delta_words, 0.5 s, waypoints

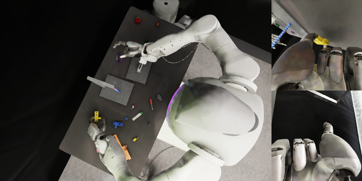R -105 903 317, -86 -3 -51, 44 -54 -71, 93, tips -67 -32 200, -70 -143 201, -29 -70 100, -9 -76 95, 8 -85 85. L -258 1034 -98, 2 86 50, -100 1 3, 41, tips -49 72 196, -48 123 196, -23 78 97, -4 79 90, 17 85 83. Camera 1089, 0 100 9, 100 0 0

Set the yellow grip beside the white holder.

L right 144 up 98 away 89 tipaway 5 cw 7 tipright 9 close 41
